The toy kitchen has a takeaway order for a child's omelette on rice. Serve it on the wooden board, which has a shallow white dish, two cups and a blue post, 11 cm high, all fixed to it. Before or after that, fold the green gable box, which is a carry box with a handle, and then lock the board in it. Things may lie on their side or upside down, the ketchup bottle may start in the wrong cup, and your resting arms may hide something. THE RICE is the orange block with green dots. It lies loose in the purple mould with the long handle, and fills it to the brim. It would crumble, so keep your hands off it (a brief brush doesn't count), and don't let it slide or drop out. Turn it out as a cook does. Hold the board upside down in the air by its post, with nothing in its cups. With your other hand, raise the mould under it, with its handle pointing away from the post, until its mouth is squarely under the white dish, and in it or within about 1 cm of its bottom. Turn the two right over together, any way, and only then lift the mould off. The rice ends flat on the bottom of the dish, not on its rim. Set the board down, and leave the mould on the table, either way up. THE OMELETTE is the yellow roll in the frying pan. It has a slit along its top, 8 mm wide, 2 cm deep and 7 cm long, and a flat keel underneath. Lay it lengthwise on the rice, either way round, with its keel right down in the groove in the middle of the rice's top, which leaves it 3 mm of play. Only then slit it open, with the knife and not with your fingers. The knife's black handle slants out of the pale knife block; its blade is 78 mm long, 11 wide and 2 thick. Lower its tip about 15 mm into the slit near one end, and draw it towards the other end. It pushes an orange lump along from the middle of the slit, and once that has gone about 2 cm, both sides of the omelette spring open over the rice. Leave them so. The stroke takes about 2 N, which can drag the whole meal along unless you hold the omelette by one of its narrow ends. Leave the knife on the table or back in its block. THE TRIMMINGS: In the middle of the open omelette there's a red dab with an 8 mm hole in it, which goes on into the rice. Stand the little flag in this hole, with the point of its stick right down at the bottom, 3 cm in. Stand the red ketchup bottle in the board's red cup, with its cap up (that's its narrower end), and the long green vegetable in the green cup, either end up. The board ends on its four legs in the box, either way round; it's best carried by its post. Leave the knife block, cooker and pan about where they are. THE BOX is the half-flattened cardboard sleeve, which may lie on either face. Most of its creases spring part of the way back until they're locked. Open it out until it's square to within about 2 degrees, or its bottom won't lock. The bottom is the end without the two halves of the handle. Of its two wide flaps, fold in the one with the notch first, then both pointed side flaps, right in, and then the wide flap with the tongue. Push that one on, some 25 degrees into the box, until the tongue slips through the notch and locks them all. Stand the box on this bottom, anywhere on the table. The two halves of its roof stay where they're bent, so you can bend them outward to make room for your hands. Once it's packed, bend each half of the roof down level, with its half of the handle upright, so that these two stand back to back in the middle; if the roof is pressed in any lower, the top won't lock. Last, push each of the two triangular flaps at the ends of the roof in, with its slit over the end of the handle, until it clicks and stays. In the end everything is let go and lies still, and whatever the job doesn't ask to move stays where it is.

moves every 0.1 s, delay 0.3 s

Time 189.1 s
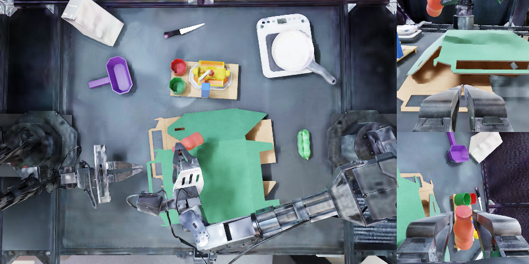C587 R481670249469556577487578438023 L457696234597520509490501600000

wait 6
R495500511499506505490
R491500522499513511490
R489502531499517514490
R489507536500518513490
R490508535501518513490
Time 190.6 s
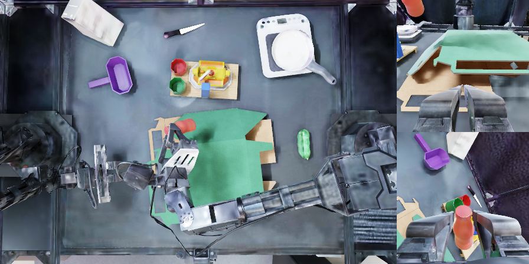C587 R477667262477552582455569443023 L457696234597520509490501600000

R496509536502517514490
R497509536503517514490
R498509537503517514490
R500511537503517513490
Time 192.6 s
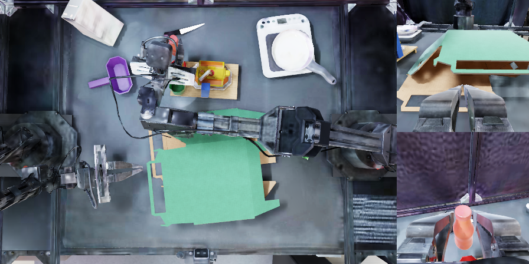C587 R481676317521535591402499522023 L457696234597520509490501600000

R503516506501502499490
R504518507501503498490
R503516505501502498490
R503512504
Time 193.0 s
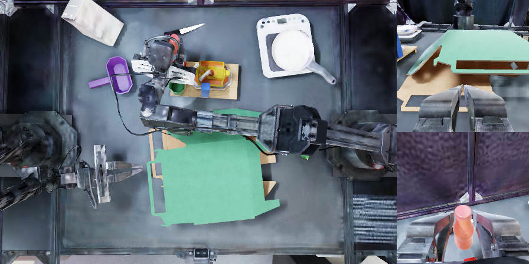C587 R481678318522535591403497525023 L457696234597520509490501600000

R502508502
R502508502
R502509501
R502507502
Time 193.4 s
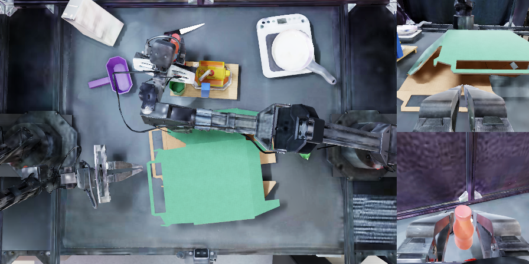C587 R482680320523535591404496526023 L457697234597520509490501600000

R501508501
R502506501
R502504501
hold
hold
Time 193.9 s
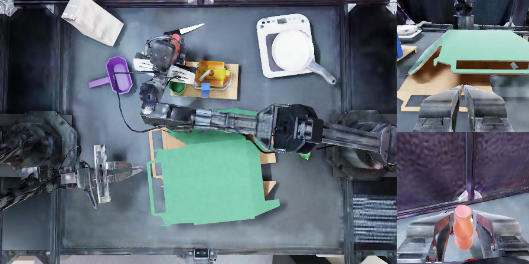C587 R482682320524534591404497526023 L457697234597520509490501600000

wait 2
R499501490
R499501482
R498501474
R495501469
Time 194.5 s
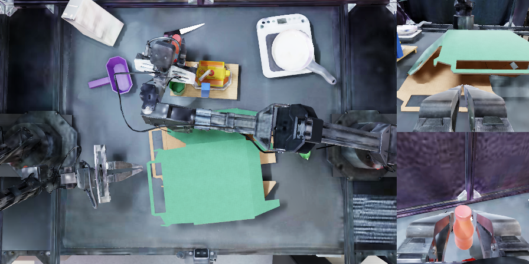C587 R483683320524534591404498526023 L457697234597520509490501600000

R495499475
R497499481
R499499486
R499498488
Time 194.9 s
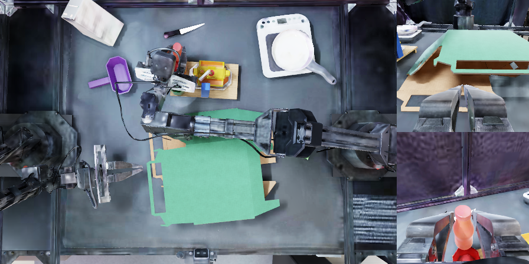C587 R482684313525533591404499527023 L457697234597520509490501600000

R498496489
R497496490
R497496490
R498497493
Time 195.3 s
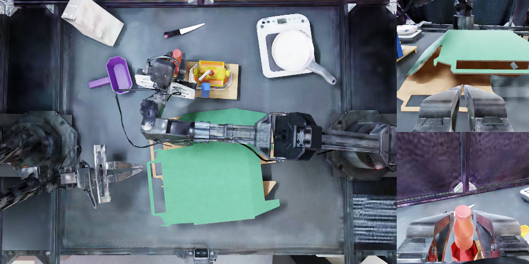C587 R483685311525533591404499527023 L457697234597520509490501600000

R497499494
R497501494
R498503494
R497505494
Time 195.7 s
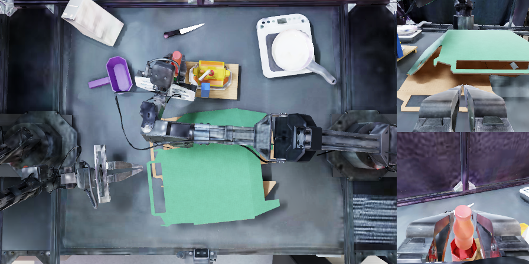C587 R482685310525533591404499527023 L457697234597520509490501600000

R498508495
R498508494
R498510494
R497512494
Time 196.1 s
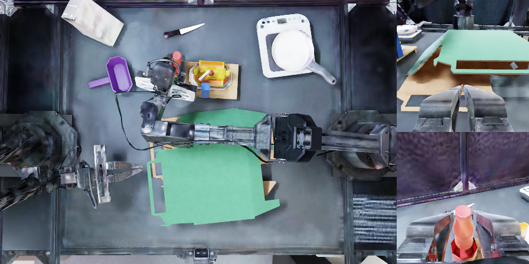C587 R482685310525532591404498527023 L457697234597520509490501600000

R498514495
R498514496
R498514496
R498513495
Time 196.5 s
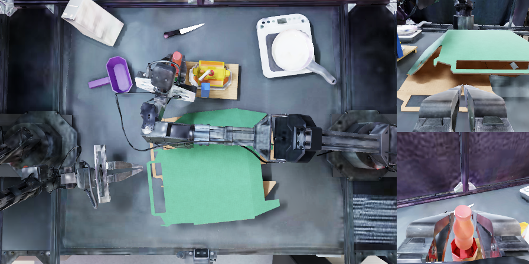C587 R483685310525531592404497527023 L457697234597520509490501600000

R498513495
R498513495
R498514495
R498513495
R498514495
R498513495
R498513495
R497514495
R498513495
R498513496
R498514495
R498513496
R498513495
R498509496
R498504496
R498500496
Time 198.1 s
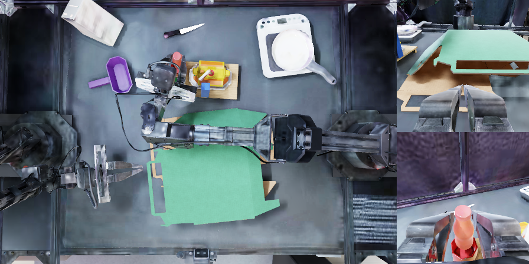C587 R482685309525531592404497527023 L457697234597520509490501600000

R497496496497500499490
R498497495
R498499495
R498500496
R497500496
R498498497
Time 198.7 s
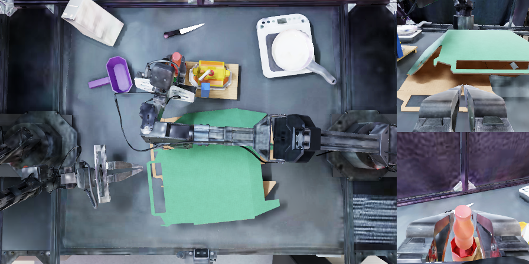C587 R482685309526533591404499528023 L457697234597520509490501600000

R498498496
R498499497
R498499497
R499499498
R499500497
